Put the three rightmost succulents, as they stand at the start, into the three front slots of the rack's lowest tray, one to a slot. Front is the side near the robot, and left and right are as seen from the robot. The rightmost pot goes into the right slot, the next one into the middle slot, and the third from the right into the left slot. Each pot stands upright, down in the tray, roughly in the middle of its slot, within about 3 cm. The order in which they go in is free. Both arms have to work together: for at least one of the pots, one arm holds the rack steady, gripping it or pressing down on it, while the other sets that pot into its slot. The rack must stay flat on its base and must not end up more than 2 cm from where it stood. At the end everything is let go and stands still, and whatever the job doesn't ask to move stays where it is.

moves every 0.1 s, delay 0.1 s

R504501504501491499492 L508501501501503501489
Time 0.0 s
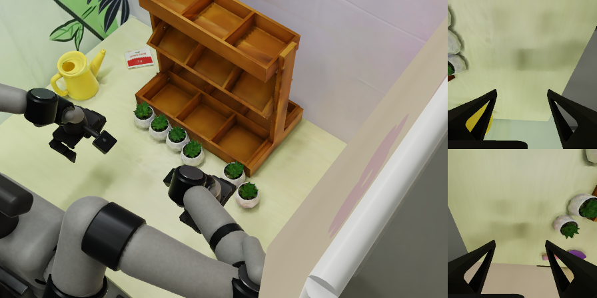C557 R492787387501600499555500584089e509699314 L412786435498600500447499415089e340698419

R507502510502482497492 L515503503502507502489
R512503512502474495495 L528504505504512502494
R515503514502470494500 L534504507505515503500
R515503514502468494500e497488501 L541505506505517503500e537504517
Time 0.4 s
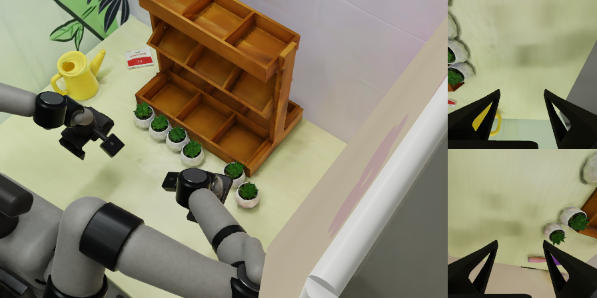C557 R495788393505600504524495597081e509697314 L420787437496600506436502423078e347700423

R516504513502468494500e497490502 L543504505505518503500e539502516
R516502517504467494500 L543502508506518503500
R514500521505467494500 L543503507506518503500
R515502519504468494500 L541505506506518503500
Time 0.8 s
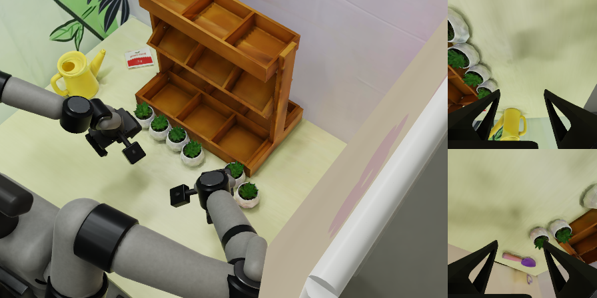C557 R500790396509599508485493599081e508695314 L434789440495599514421504438078e359702427

R514502518504468494500 L541506505506518503500
R513502519504467495500 L541504506506518504500
R512503518503467495500 L541504505506518504500
R512503518503468495500 L541504505506518504500
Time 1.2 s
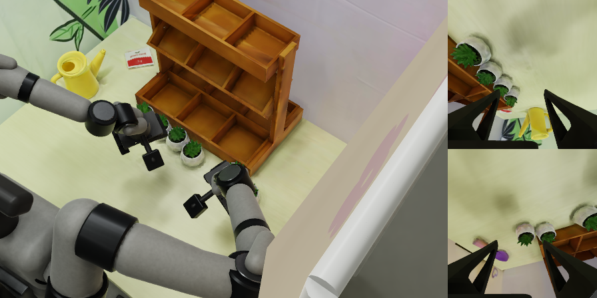C557 R508791404512597519438492578081e509697318 L452791443496597525407506463078e374705430

R511504517503467495500 L540505505506518504500
R511504517503467495500 L540505506506517504500
R510506516502468496500 L540505506506517504500
R509505516502468496500 L536504504505515503500
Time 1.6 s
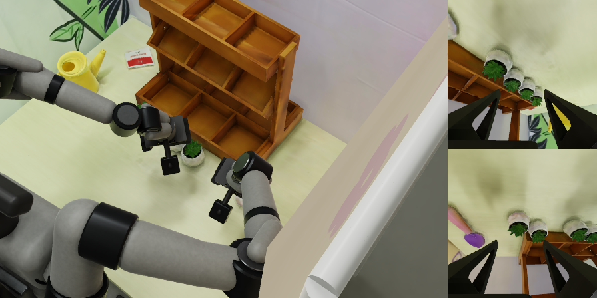C557 R513792410509596527412495547081e510699324 L466793445498595532401504484078e384707430

R509505515502468496500 L533503504505514503500
R506505511501475497500 L526502503503510502500
R504505507500482498500 L520501502502507501500
R501503503500490499500 L511500501502504501500
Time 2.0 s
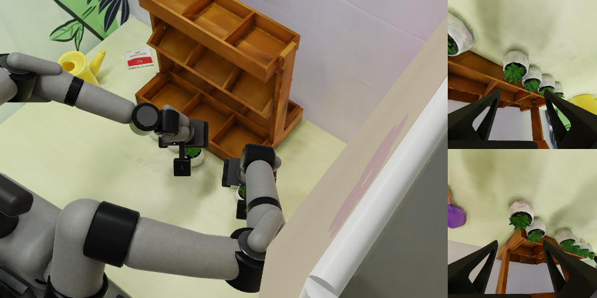C557 R517794416502594533400500507081e511703330 L477794448501592538400500501078e394708429

R500501500500497500500 L505501500
L502501500
hold
hold
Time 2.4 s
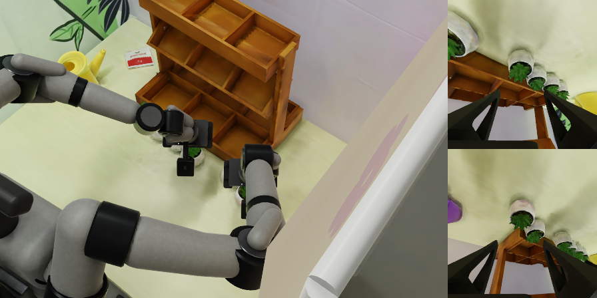C557 R517794416502594533400501504081e511704331 L479794447501592539400500503078e395709428

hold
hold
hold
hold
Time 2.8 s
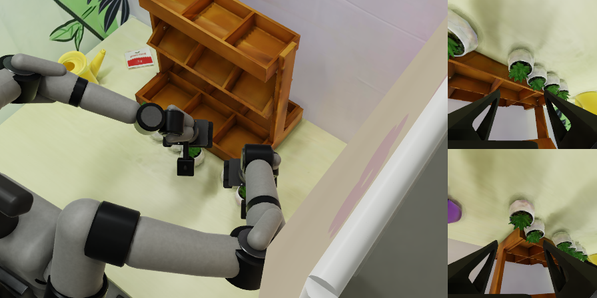C557 R517794416502594533400500504081e511705331 L479794448501592539400500503078e396710428

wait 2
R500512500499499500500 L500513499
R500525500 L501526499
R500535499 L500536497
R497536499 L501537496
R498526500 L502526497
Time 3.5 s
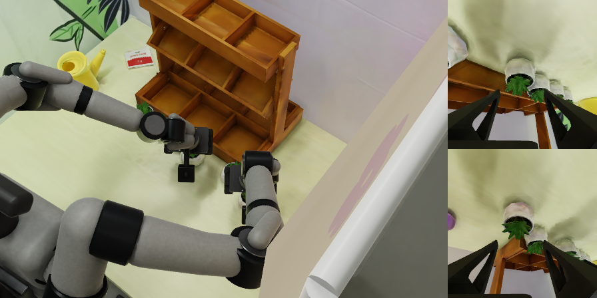C557 R517803416502595532400500504081e511709333 L479804448500592540400499503078e398714427

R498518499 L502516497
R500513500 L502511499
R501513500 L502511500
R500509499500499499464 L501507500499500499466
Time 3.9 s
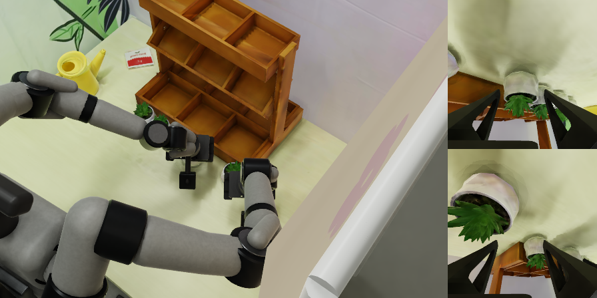C557 R517810416501595532400500504081e510713334 L479811447500592539400499503078e400719426

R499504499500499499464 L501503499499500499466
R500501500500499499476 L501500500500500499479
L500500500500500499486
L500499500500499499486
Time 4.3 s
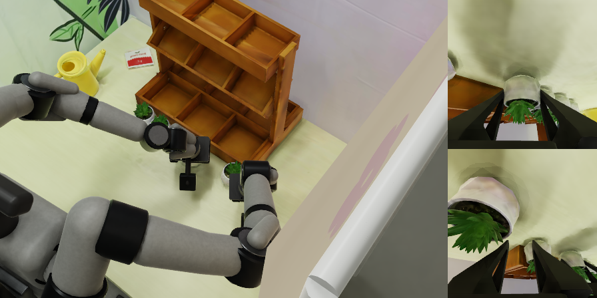C557 R517811416502595532400501503043e510714335 L479812447501592539400499503058e400720426

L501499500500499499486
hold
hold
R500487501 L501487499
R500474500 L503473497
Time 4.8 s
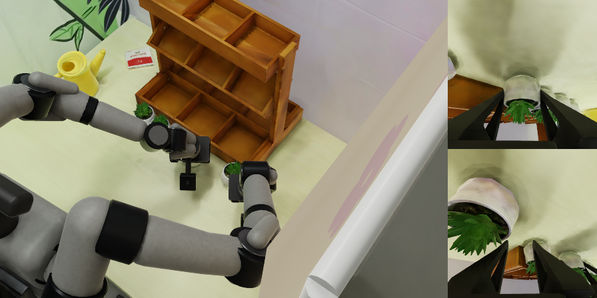C557 R517811416502595532400501502043e510712334 L479812446501592538400500503058e399718426

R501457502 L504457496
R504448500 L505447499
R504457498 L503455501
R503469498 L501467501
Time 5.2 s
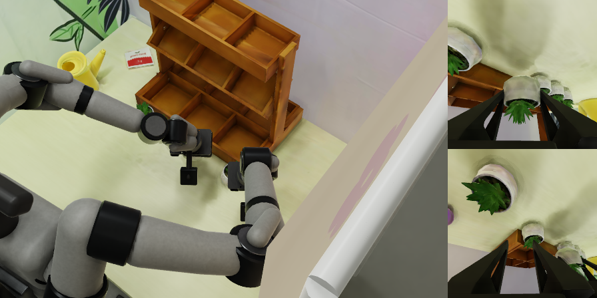C557 R516793417501594534400500501043e510705332 L482795444503592538400501504058e398712427

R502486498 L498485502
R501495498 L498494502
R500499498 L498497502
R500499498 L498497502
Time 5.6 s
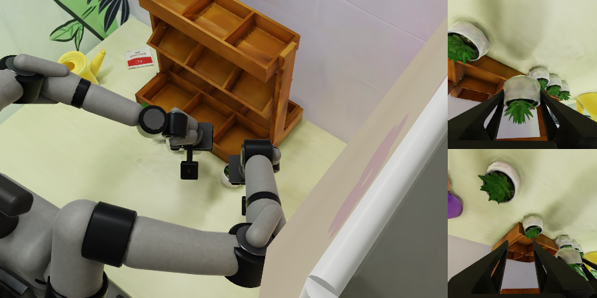C557 R517791417501594533400500502043e510702331 L482792444502592539400501504058e397708428

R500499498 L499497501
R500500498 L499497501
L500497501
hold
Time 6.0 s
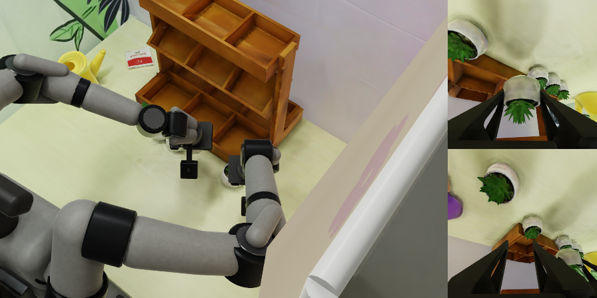C557 R516791417501594533400500502043e510702331 L481791444502592539400500503058e397708428

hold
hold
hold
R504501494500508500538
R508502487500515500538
